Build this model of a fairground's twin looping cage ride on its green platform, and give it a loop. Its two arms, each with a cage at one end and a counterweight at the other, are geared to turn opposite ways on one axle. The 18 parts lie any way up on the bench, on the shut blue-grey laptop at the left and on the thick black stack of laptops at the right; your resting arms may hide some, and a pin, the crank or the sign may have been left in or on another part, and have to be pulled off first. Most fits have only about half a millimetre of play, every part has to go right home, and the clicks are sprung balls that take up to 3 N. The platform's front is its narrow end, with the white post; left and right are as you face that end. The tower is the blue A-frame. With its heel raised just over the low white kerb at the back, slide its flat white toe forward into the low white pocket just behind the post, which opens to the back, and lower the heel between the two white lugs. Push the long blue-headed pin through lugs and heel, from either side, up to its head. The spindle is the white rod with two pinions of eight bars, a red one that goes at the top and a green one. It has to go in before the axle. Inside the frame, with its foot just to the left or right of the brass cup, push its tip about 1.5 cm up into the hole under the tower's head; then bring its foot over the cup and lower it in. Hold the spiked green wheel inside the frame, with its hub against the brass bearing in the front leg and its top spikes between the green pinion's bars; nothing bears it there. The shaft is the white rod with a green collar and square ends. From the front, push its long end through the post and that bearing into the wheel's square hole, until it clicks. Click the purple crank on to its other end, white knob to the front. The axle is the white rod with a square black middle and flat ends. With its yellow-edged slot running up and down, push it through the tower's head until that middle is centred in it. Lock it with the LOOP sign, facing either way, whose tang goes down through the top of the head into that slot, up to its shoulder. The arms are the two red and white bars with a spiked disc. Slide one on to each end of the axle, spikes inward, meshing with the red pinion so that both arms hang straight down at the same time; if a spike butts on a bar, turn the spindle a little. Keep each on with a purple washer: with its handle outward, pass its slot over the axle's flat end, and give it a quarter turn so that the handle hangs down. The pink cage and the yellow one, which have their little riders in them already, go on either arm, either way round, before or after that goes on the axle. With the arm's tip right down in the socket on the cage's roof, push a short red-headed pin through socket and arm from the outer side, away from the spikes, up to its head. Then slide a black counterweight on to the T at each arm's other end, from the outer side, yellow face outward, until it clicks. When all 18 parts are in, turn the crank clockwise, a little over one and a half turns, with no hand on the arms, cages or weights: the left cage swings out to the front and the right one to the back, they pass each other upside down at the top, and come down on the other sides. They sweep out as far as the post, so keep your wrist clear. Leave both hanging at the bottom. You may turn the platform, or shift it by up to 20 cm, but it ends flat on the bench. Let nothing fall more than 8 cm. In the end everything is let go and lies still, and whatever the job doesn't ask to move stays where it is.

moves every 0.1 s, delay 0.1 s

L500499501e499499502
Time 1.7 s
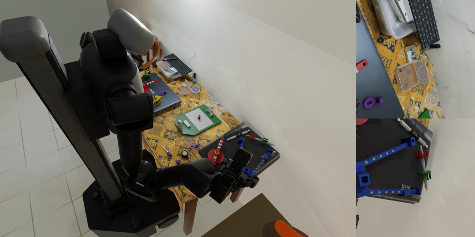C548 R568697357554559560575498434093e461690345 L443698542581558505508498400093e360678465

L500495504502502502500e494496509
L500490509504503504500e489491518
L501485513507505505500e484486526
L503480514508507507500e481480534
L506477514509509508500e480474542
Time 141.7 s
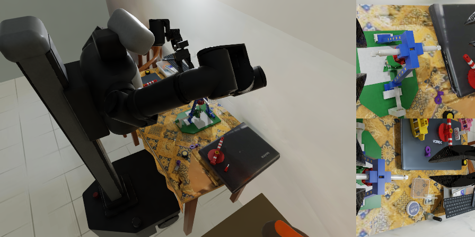C548 R538674455464571561586500551029e523580355 L514683487534583456409517463033e412646535

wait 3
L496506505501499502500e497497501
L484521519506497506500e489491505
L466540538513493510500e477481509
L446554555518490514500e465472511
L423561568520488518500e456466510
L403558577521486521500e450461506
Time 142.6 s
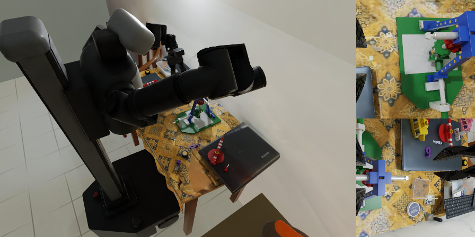C548 R538674454464571561586500551029e523579355 L493703508522596480412510453033e400637537

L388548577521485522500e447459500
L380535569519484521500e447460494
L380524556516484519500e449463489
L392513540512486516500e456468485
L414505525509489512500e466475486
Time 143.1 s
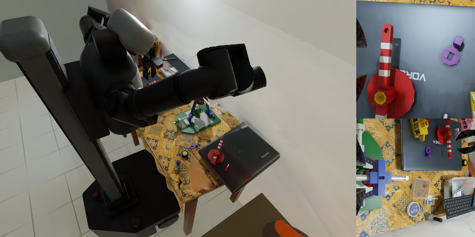C548 R538674454464571561586500551029e523579355 L437719541489599513426501433033e378620536

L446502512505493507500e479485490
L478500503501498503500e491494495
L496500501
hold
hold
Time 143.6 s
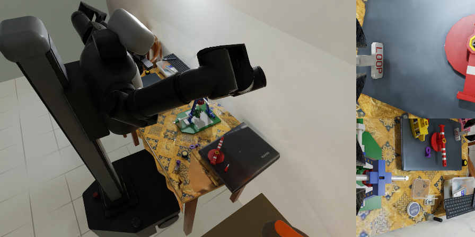C548 R538674454464571561586500551029e523580355 L424720544482597516430499429033e371615533

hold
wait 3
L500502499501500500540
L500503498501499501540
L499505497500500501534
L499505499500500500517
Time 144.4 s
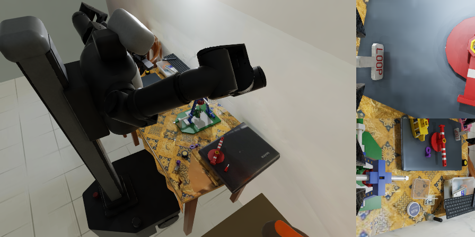C548 R538674454464571561586500551029e523580355 L424721544481597517430499428064e371616533

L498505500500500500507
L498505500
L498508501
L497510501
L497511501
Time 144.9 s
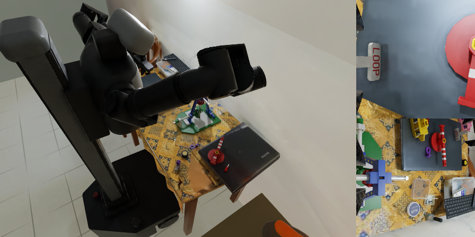C548 R538674454464571561586500551029e523580355 L423724544482597517430500428076e372617533

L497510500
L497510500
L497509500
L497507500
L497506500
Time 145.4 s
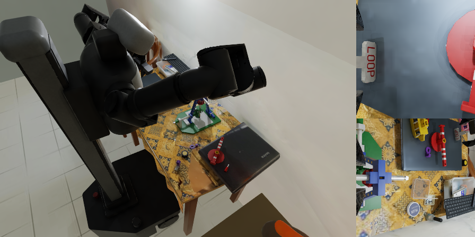C548 R538674454464571561586500551029e523580355 L423728545482597517430500428076e373618534

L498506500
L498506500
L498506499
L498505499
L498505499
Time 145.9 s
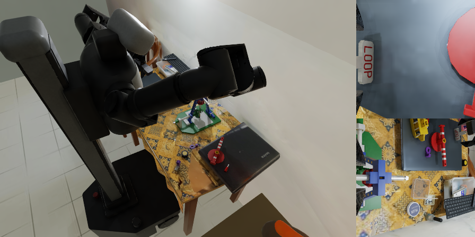C548 R538674454464571561586500551029e523580355 L422730545481597517430500428076e374619534

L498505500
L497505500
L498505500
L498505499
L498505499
